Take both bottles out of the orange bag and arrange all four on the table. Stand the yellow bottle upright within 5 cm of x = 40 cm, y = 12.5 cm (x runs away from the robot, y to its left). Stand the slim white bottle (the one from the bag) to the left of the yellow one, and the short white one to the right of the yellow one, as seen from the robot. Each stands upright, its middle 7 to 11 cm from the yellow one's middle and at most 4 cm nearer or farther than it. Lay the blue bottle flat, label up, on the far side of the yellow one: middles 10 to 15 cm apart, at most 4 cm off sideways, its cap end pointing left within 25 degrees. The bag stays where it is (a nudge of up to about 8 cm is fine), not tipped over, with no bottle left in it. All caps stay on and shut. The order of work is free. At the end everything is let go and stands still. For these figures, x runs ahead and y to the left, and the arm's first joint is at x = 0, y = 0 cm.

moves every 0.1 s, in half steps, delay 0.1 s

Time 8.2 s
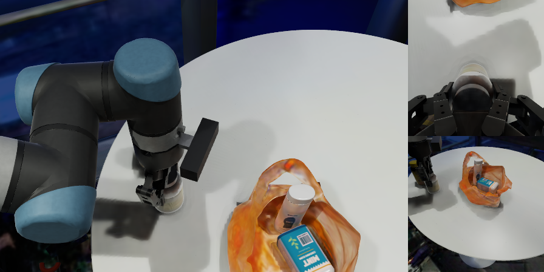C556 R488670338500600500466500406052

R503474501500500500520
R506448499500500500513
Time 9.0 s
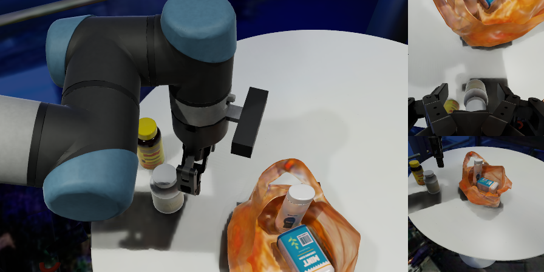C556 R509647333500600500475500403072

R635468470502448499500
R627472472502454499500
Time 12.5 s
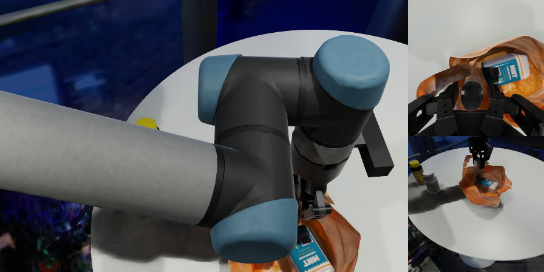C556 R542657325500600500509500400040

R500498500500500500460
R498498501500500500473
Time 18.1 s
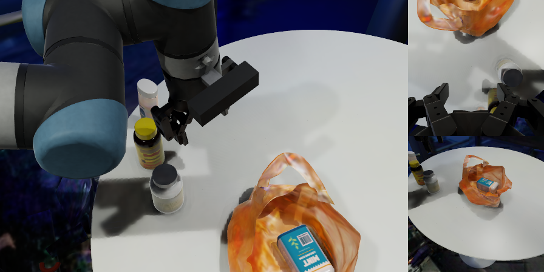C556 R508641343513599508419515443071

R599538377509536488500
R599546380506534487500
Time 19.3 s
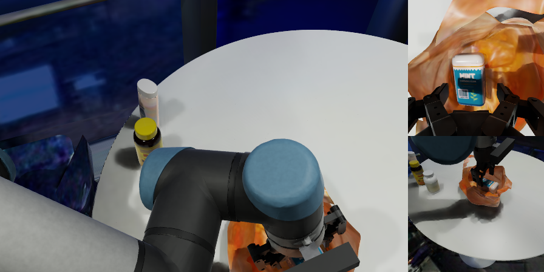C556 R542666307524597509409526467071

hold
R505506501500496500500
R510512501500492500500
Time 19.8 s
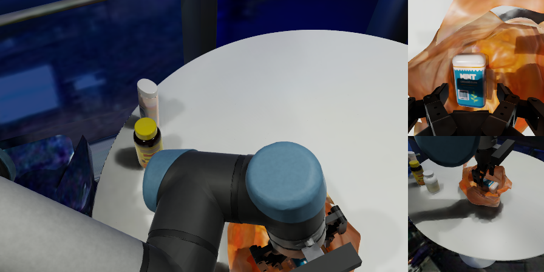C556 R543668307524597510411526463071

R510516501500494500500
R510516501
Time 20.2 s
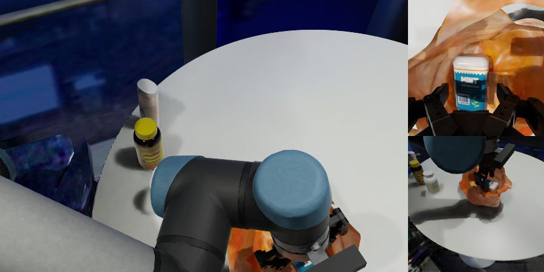C556 R544671308523597510412526461071

R505522501
R505522501
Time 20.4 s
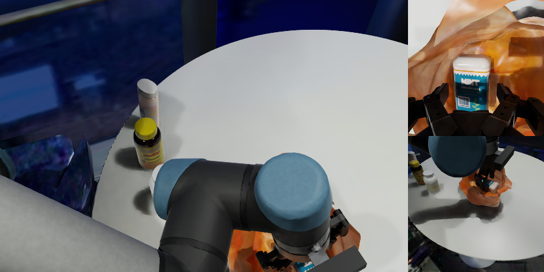C556 R545673308524597510412526461071

R505522501
R506522503
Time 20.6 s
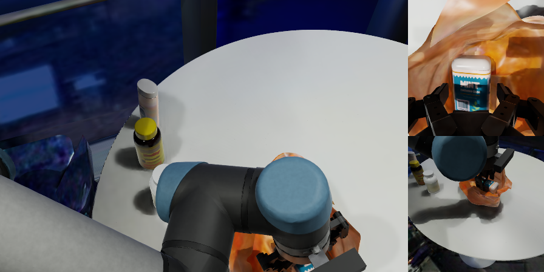C556 R545675308524597510412526461071

R504518502
R501512502
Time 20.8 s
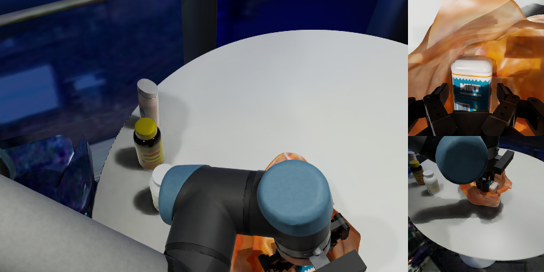C556 R546676308524597510412526461071

R500504500
hold
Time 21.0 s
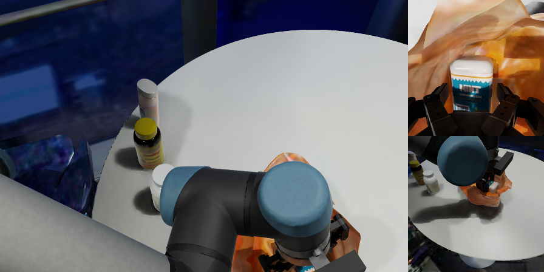C556 R546677308524597510412526461071

hold
hold
R500500500500500500460
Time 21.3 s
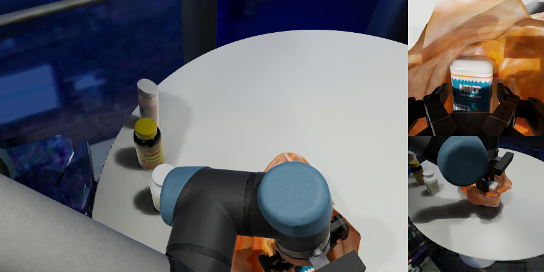C556 R546677308524597510412526461071

R500498500500500500460
R500498500500500500460
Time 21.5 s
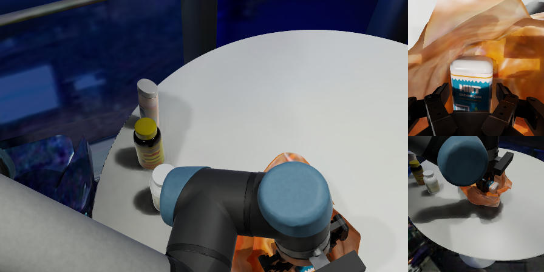C556 R546677308524597510412526461055

R500498500500500500460
R500498500500500500460
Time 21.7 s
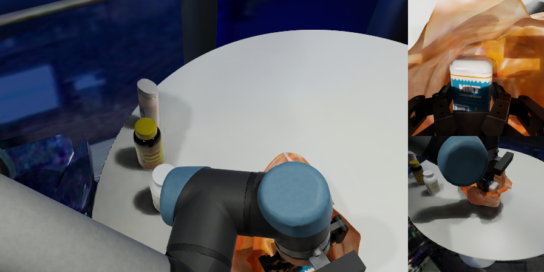C556 R546677308524597510412526461055

R500498500500500500460
R494472497
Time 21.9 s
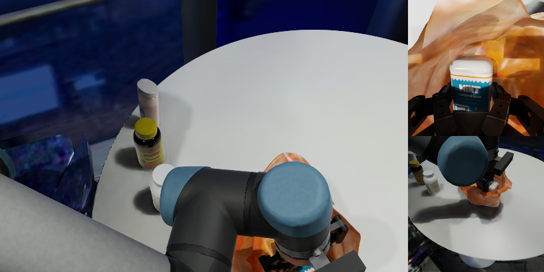C556 R546677308523597510412526461055

R487448494
R478400490
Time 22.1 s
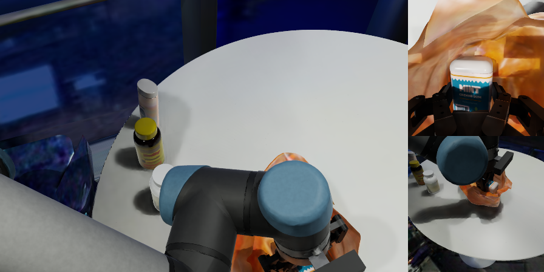C556 R545673308523597510412525461055

R471372487
R462350499502470499490
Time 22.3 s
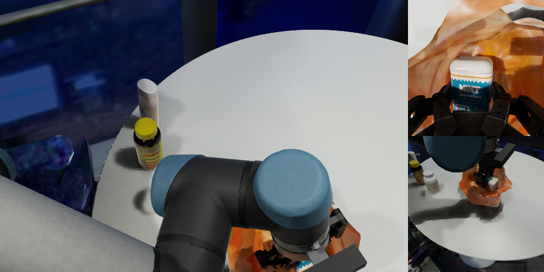C556 R542663307523597510412525461055

R456352512502440499490
R445368548501404497490
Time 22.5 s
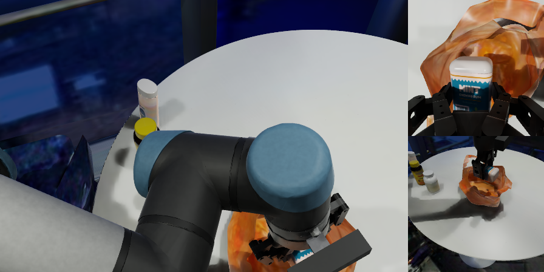C556 R538650308520597515419525447055

R438386573501392497490
R434424606501378497490
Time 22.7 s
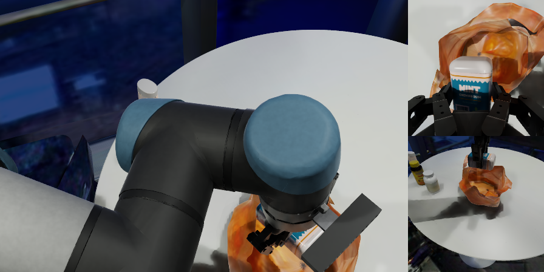C556 R532640314515597521440526424055

R436448621501372497490
R441482632501366497490
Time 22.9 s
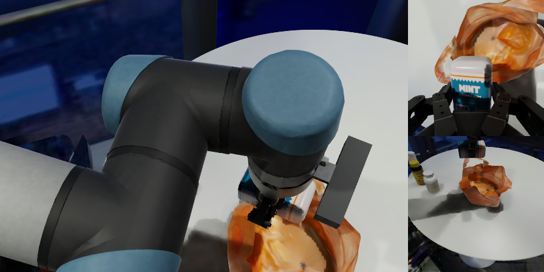C556 R527635324506597525474526407055

R444496630501366497490
R451518626500366500490
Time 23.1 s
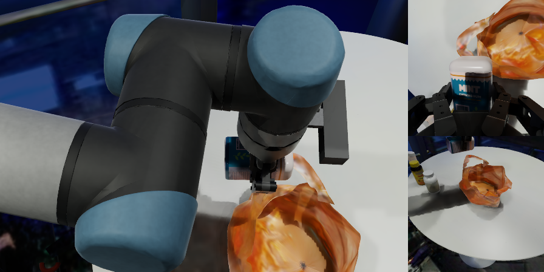C556 R521635336496596526515526405055

R452528623500366500490
R456552619500364500490
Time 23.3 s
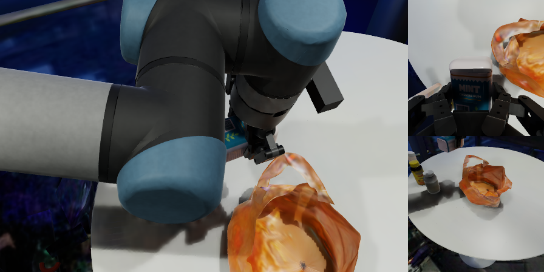C556 R517637347485596522552526419055

R456568614502366499490
R463598596502370499490
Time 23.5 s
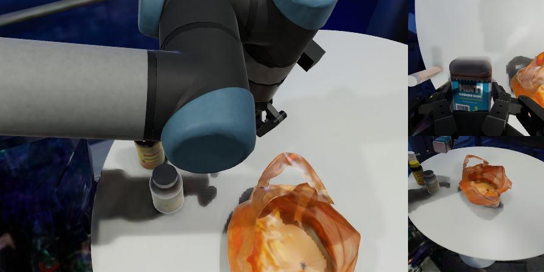C556 R513643358478596514581527448055

R469614581500374500490
R480622553500392500490
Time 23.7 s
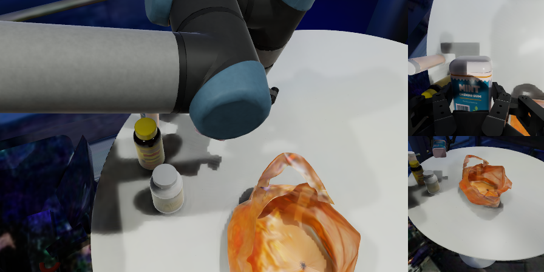C556 R510652365474596505595526483055

R486620536500406500490
R495594515500438500490
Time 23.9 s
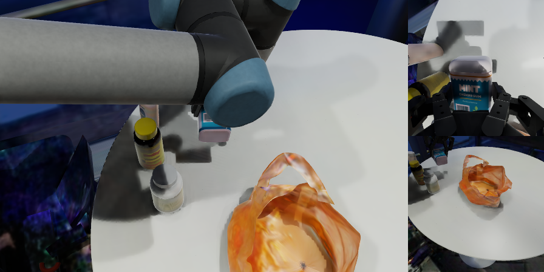C556 R508663369474596497596526513055

R497574506500456500490
R498546501500480500490
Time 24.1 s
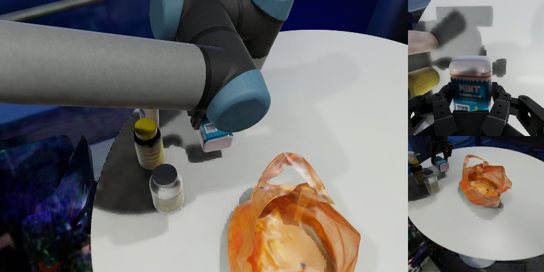C556 R508670370475596493593526527055

R498538501500486500490
R500530500
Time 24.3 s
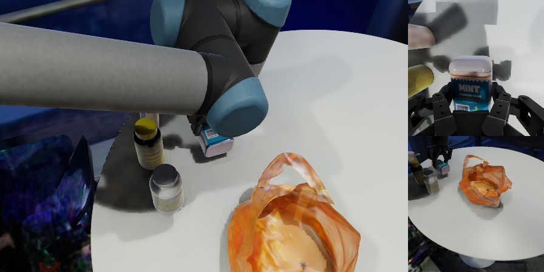C556 R508673370475597492591526531055

R500530500
R500520500
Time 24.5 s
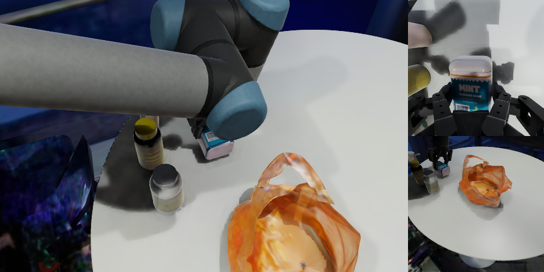C556 R508676370475597491591526533055

R500510500
hold
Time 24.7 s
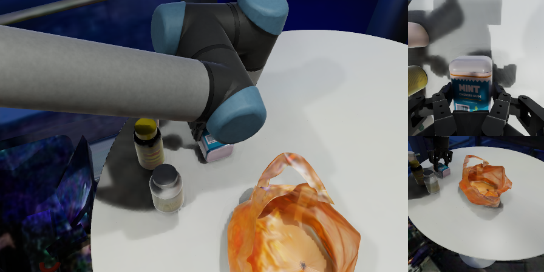C556 R508677370475597491591526533055

hold
R500502500500500500530
